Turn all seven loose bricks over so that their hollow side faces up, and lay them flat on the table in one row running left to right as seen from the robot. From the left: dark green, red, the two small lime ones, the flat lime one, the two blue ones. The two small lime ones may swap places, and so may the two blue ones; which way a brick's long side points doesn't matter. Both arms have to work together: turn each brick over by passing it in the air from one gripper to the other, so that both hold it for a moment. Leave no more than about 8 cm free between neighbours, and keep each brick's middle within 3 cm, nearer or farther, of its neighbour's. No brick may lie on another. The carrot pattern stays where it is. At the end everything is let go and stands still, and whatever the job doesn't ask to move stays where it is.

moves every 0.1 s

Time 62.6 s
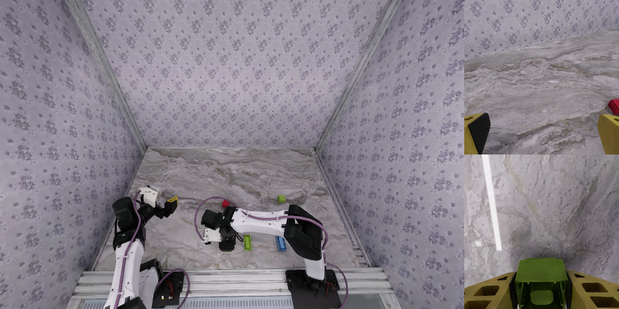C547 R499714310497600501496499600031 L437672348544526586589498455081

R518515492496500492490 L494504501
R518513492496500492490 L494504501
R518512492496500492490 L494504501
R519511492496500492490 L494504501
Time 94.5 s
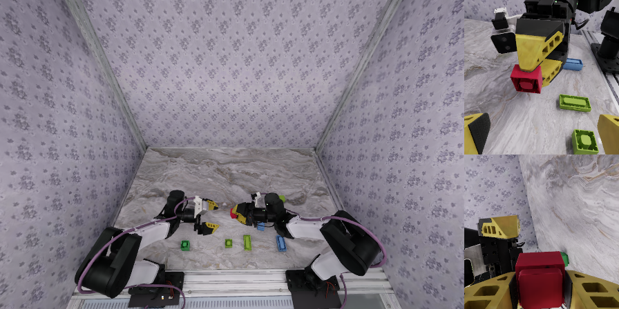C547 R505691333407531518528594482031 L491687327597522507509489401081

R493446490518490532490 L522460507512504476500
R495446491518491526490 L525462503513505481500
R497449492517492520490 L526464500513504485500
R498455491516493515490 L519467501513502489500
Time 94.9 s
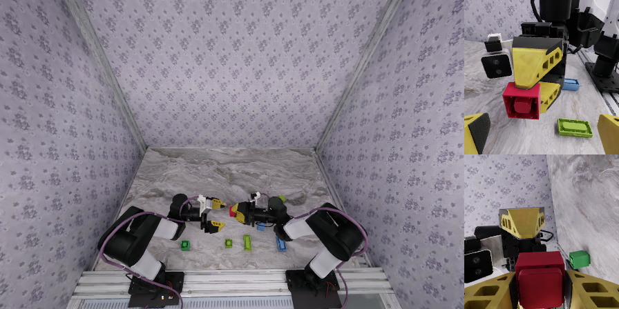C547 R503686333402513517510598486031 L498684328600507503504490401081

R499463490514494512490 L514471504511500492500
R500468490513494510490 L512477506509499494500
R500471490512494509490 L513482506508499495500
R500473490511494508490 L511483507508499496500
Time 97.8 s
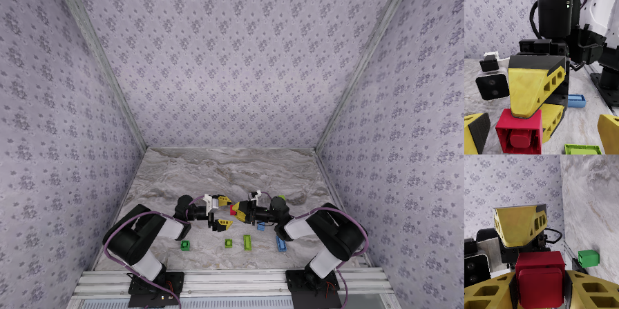C547 R504683333402507516506599490031 L505679329600502506506497400081

R499480494508497505490 L501495500
R499480494508497505490 L501495500
R499483495507497505490 L501495500
R499489496505498503490 L501495500
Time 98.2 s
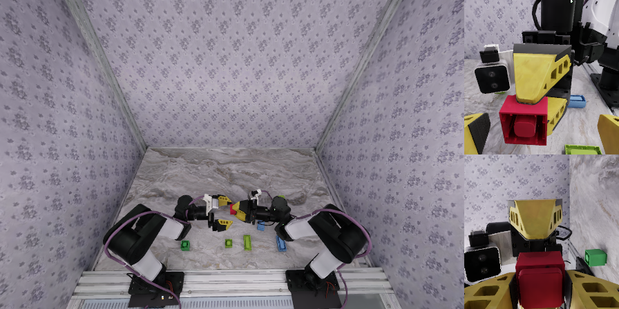C547 R503679332401503514502600495031 L505679329600502506506497400081

R499495498503499502490 L501496500
R500498499 L501495500
R500498500 L501495500
L501496500
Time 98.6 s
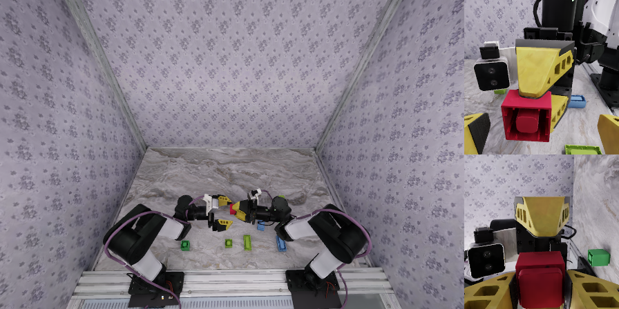C547 R503678331401501513501600497031 L505679329600502506506497400081

L501496500
L501496500
L501495502502501499493
L502494505502501499493
L502494506501501499486
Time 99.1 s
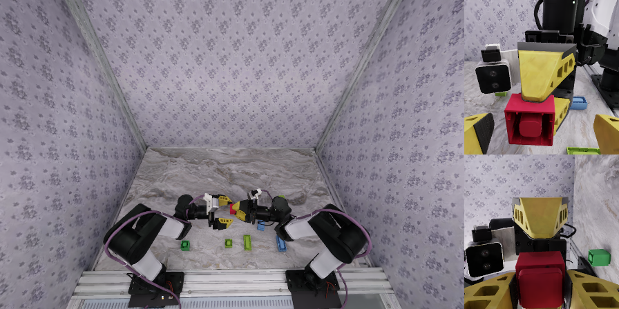C547 R503677331401501513501600498031 L506678330600501505505498400073

L502496506501501500486
L500498505500501500486
R500502500 L500500504499501501486
L499502503499500501486
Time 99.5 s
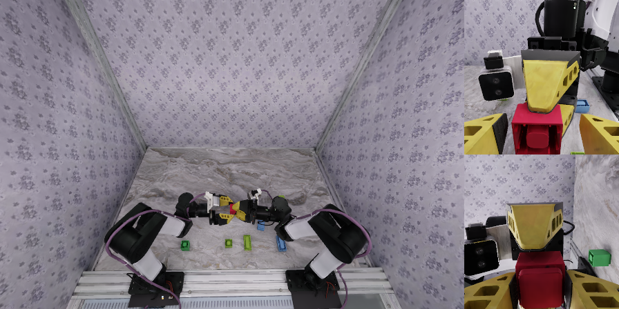C547 R503677331401501513501600498031 L506676331600500504504500400051

R500502501 L499502502498500501486
R500502501 L499503502498500501486
R500502501 L498503502498500501486
R500502500 L498503502498500501486
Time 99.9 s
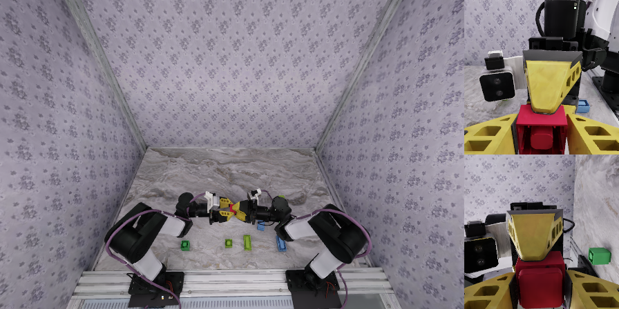C547 R503677331401501512501600498031 L507676331600500504504500400032

R500502502 L498502502498500501489
R500502503 L499502502498500501491
R500502503 L499502502498500501493
R500502503 L499502502498500501493
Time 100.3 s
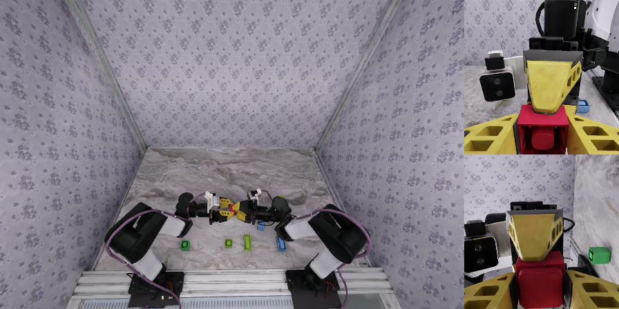C547 R503677330401501512501600498031 L507676331600500504504500400031

R500502503 L498502502
R500502503 L498502502
R500502503 L499502501
R500502503 L499502501
R500502502 L499502501
R500502502 L499502501
R500502502 L499502501
R500502502 L499502501
R500502502 L499502501
R500502502 L499502501
R500502502 L499503500
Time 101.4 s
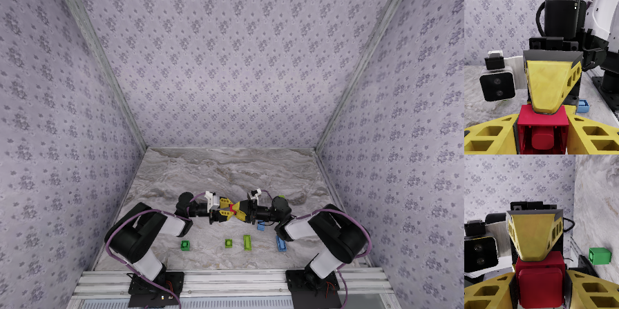C547 R503677331401501512501600498031 L507676331600501504504499400031

R500502502 L499503500
R500502501 L499503500
R500502501 L499502500
R500502501 L499502500
R500502501 L499502500
R500502501 L499502500
R500502501 L499502500
L499502500
L500502500
L500502500
hold
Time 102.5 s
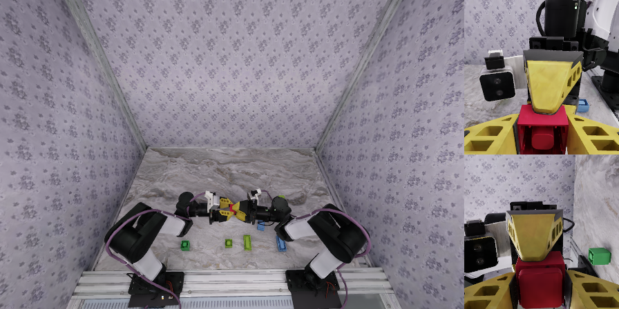C547 R503678331401501512501600497031 L506676331600501504504499400031

R500501501500501499540
R500501501500501499540
R500501500500500499534
R500501499499499500511 L500497500
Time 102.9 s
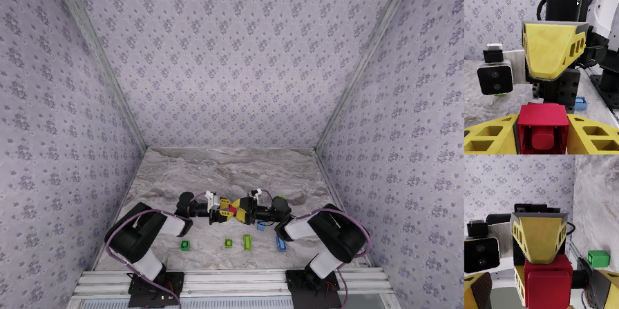C547 R503678331401501514501600499076 L506678331600502504504496400031

R500501499499499500506 L500497500503500499490
L500497500503500499490
L500497500503500499490
R500499498 L500497500503500499490
R505499499 L497497500503500499490
R509499499 L494497500503500499490
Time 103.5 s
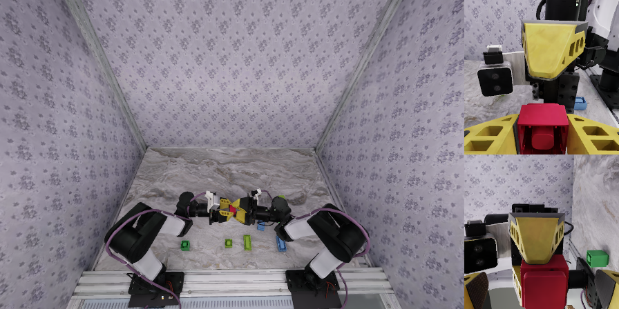C547 R503678331401501514501600498079 L506678331600502503504496400031

R518500500499498496500 L488499498502500503490
R524499502499498492500 L484500495502500507490
R530499503499496485500 L481503490502501515490
R532504501498493479500 L480506487502502521490
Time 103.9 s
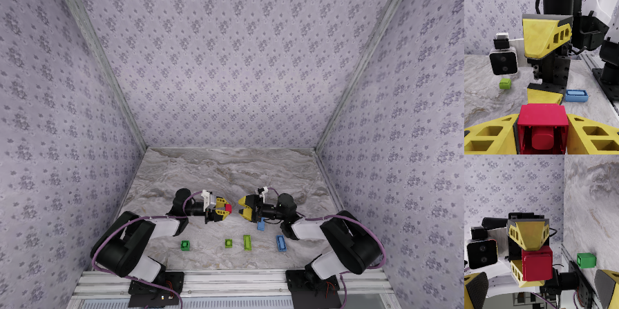C547 R511678335402510518510600499079 L501676331599509505506499400031

R533512503495491474500 L480515484499502526490
R534518503493490472500 L479525482496502530490
R538526500490490471500 L476535477494501532490
R542527499489490471500 L474537474494501533490
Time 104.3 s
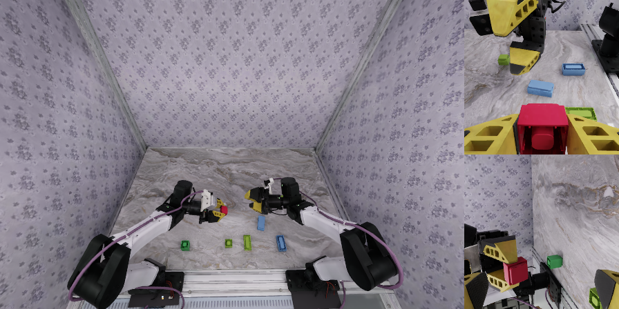C547 R521680343408534518535594501079 L497678328594533504504500400031

R533519492490490479500 L478529478496501525490
R532520491489490479500 L478524478497501525490
R534521492489492478500 L479521478499501525490
R527514494491494483500 L484512483501502520490
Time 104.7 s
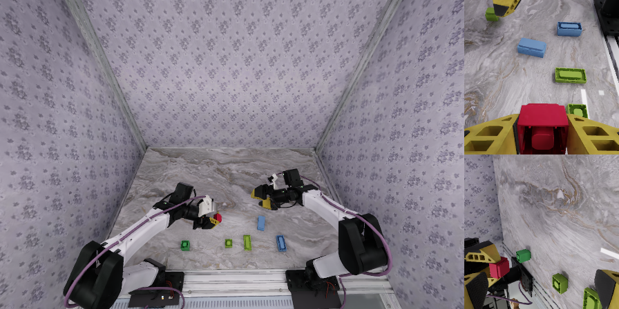C547 R531686347417555511555584499079 L490686324584555503506496400031

R532512498493495482500 L483512481501502521490
R534513499492495480500 L482514480501503523490
R528508500493496484500 L485510482501503518490
R531508502493497482500 L483509482501503520490
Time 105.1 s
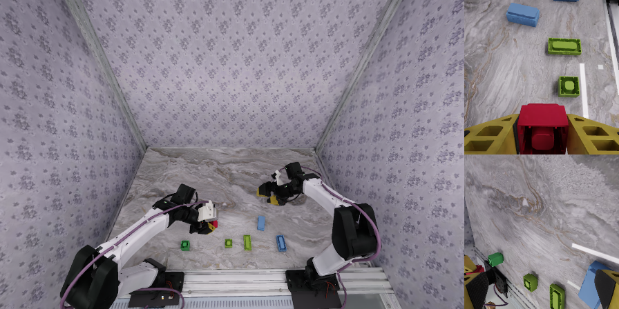C547 R540690351428569508570572501079 L486690319572570501506496400031

R534509501493496480500 L480511482501502522490
R528506501493497484500 L485507484502502518490
R531507502493498482500 L482508484502502520490
R534509502492498480500 L480510483501502523490
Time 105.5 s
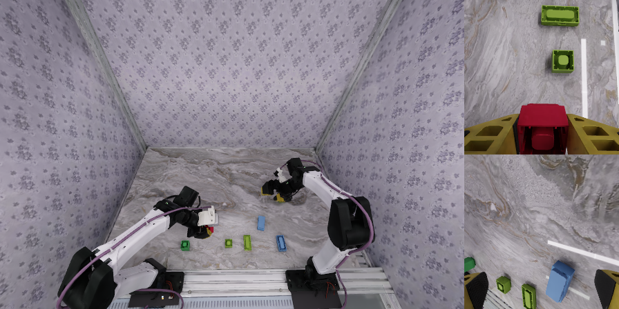C547 R548694356443582506582557502079 L482694316557582500505497400031

R528505501492499484500 L483507486501502519490
R533507503493499482500 L481508485501501520490
R537508502492499480500 L477511484500500523490
R530505501492499484500 L482507486500500519490
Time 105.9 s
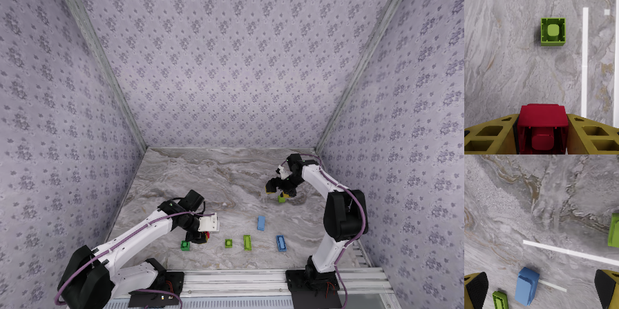C547 R557697362459591505591541504079 L478697311541591499502498400031

R530505501492499482500 L481507488500499521490
R531506499492499479500 L480508488500498524490
R531510500492499475500 L480514487499499528490
R530514499492499473500 L478519488499499530490
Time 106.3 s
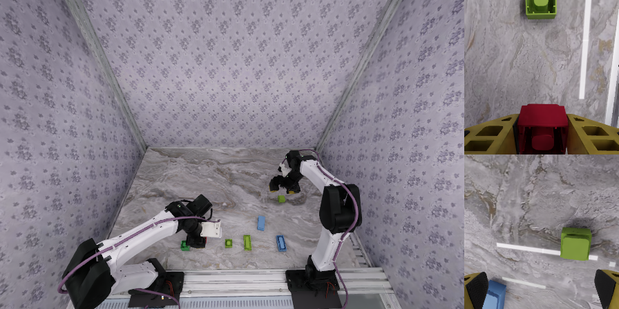C547 R565701366479598504598521504079 L475701308521598498501498400031

R525519495492500476500 L479523491500498527490
R520521494492500480500 L480524493501498523490
R514513493493501487500 L485516496501498516490
R510514494495502492500 L487518497501498511490
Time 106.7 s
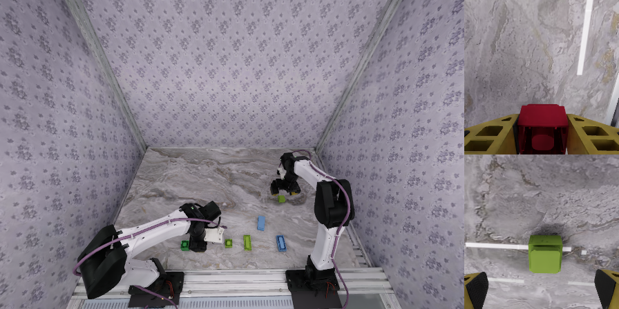C547 R570708367497600499600503507079 L472707306503600497503497400031

R505514494497503496500 L489520497501499507490
R502513493497503498500 L491519496501500505490
R501515490495503499500 L493517497501501504490
R500514490495502499500 L496515498501501503490
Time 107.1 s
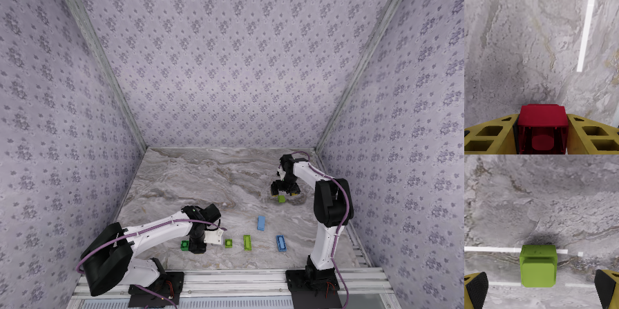C547 R571711368499600501600501507079 L471711306501600497505497400031

R500514490495502499500 L496515498501501503490
R500511489495503500500 L495513497501501504490
R500510490495503500500 L495512497501501504490
R500510489495503500500 L495512497501501503490
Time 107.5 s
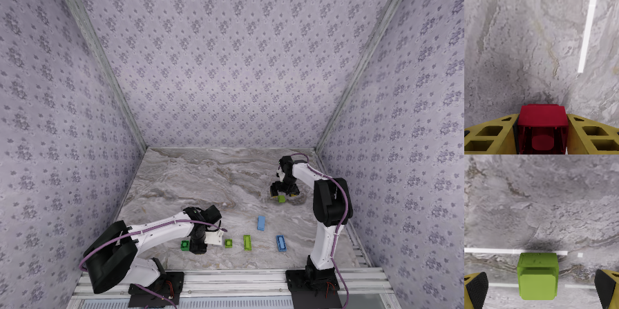C547 R571714368499600502600501507079 L471714306501600497505497400031

R500511489494503500500 L494513497500501504490
R500511488494503500500 L493512496500501504490
R500510488494503500500 L494511496500501504490
R500507488494503500500 L494508496500501503490
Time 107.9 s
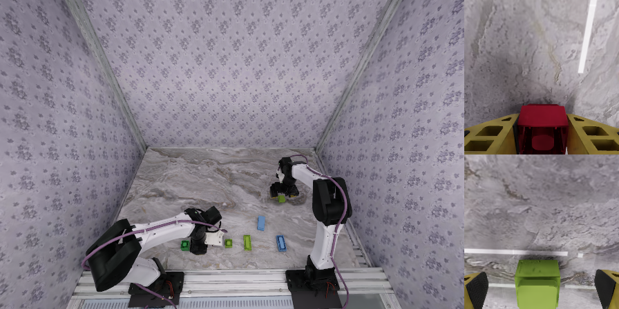C547 R571716368499600502600500507079 L471716306500600497505497400031

R500505488494503500500 L494506496500502503490
R500504488494503500500 L493505496500502504490
R500503488494503500500 L493505495500502504490
R500503488494503500500 L493505495500502504490
R500503487494503500500 L492505495500501504490
R500503487494503500500 L492505495500501504490
R500503487494503500500 L492505495500502504490
R500503487494503500500 L492505495500502504490
R500503487494503500500 L493505495500502504490
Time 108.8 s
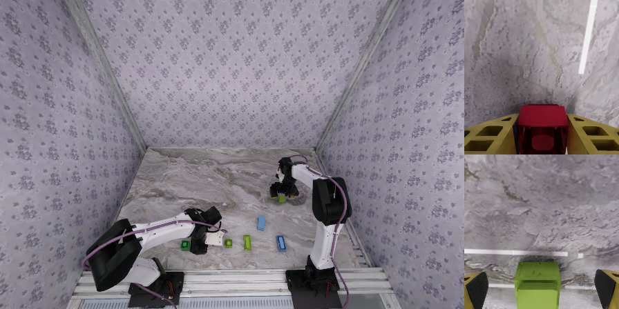C547 R571716368499600502600501507079 L471716306501600498505498400031

R500503487494503500500 L493505495500502504490
R500502488494502500500 L492505495500501504490
R500502490495502500500 L492505495500502504490
R500501493497501500500 L492505495500502504490
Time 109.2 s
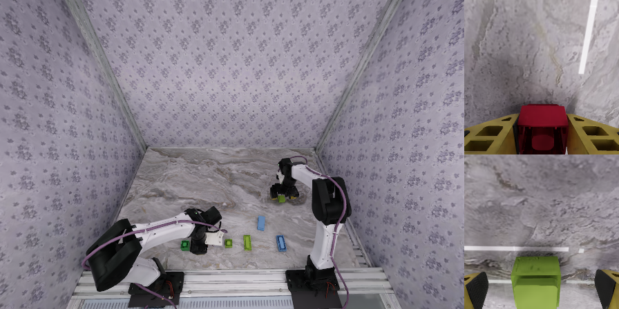C547 R571717366500600499600500505079 L471717306501600498505498400031

R499500495 L492505495500502504490
R499499496 L493505495500502504490
R499499497 L493505495500502504490
R499498497 L494503496500501503490
